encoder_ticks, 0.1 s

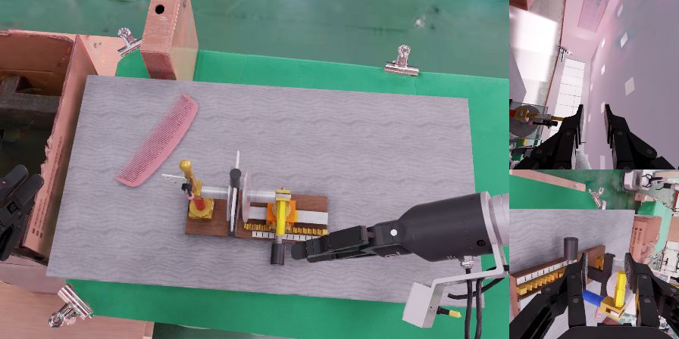R joints -70 49 60 41 -11 -85 -119, 366 -59 289, -11 83 -54, -9 54 84, 40. L joints 153 -26 -120 -45 -36 94 -47, 405 294 409, 77 -61 18, 4 32 95, 24. Camera 232 3 990, 34 3 -94, 8 -100 0
1249,2607,2726,2516,1923,1086,699,40,3787,1750,681,1537,1642,3123,1512,24

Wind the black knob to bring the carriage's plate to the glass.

1174,2620,2739,2452,1946,1072,667,40,3790,1750,676,1536,1645,3121,1511,24
